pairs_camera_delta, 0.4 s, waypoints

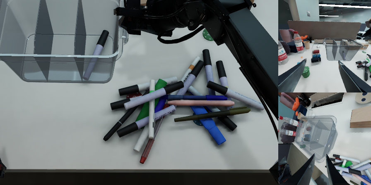R -18 -131 780, -63 1 78, 78 -2 63, 30. L -305 62 709, 3 -89 45, 100 3 0, 88. Camera 847, 2 -44 -90

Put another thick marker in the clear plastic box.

R: position x=+23 y=+26 z=+6 rotation rx=+12.0 ry=-7.7 rz=-25.8 grip=+1 | L: position x=+0 y=+0 z=+0
